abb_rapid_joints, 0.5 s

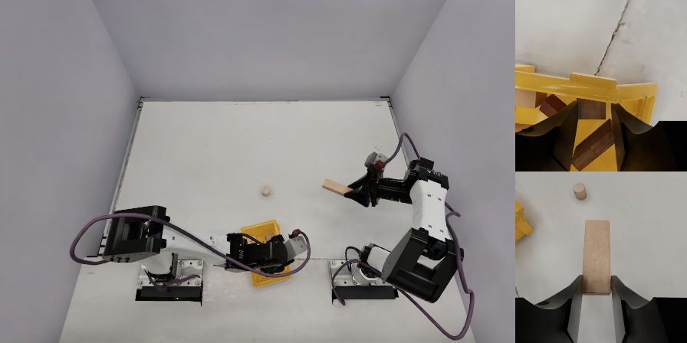R joints -28 67 46 -67 -66 -79, 214 -259 168, 42 81 -41, 87 -49 -8, 30. L joints -89 88 39 -3 -13 -14, 36 -29 41, 25 -58 -77, -92 -40 0, 36. Camera -169 29 963, 50 0 -87, 0 -100 0
T_ROB_R: MoveAbsJ [-28.0,67.4,46.2,-66.9,-65.7,-79.4], vmax, fine, tool0;
T_ROB_R: g_MoveTo 30.0;
T_ROB_L: MoveAbsJ [-88.6,87.9,39.2,-3.0,-13.2,-14.0], vmax, fine, tool0;
T_ROB_L: g_MoveTo 36.4;

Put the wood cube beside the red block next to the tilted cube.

T_ROB_R: g_MoveTo 0.0;
T_ROB_L: MoveAbsJ [-88.2,90.0,37.7,1.4,-12.9,-13.6], vmax, fine, tool0;
T_ROB_L: g_MoveTo 37.0;
